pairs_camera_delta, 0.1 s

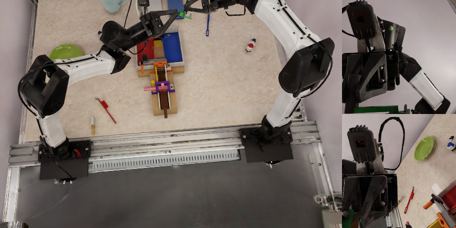R 54 -339 723, -96 15 23, 17 -33 93, 12. L 8 -301 689, 88 -38 -27, -15 32 -93, 21. Camera 912, 0 -28 -96

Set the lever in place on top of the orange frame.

R: position x=+0 y=-1 z=-2 rotation rx=+0.4 ry=-0.4 rz=-0.1 grip=-12 | L: position x=-4 y=+1 z=-1 rotation rx=+0.5 ry=+0.6 rz=-0.1 grip=-1
